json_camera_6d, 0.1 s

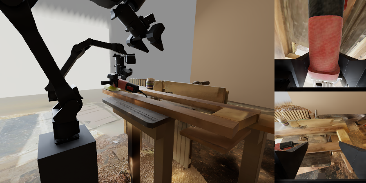R 68 -176 547, 64 53 56, 57 17 -81, 86. L -119 -48 918, -3 94 35, -58 27 -77, 56. Camera 216, 0 -98 -19
{"right": {"position": [0.068, -0.176, 0.547], "rotation": [0.519, -0.832, 0.194, 0.568, 0.166, -0.806], "gripper": 0.086}, "left": {"position": [-0.119, -0.048, 0.918], "rotation": [0.811, 0.223, -0.541, -0.584, 0.268, -0.766], "gripper": 0.056}}

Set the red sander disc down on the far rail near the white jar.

{"right": {"position": [0.068, -0.176, 0.547], "rotation": [0.518, -0.833, 0.192, 0.567, 0.167, -0.807], "gripper": 0.086}, "left": {"position": [-0.122, -0.062, 0.923], "rotation": [0.745, 0.233, -0.625, -0.667, 0.274, -0.693], "gripper": 0.015}}
